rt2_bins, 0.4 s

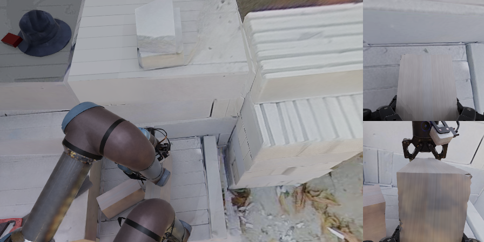R 306 85 231, 83 -15 -53, -5 -98 20, 74. L 575 78 221, 16 -22 -96, -4 -98 21, 74. Camera 69 1 1480, 47 -3 -88, -4 -100 2

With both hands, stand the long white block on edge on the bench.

0 124 124 117 135 118 118 159 123 114 126 135 118 118 156
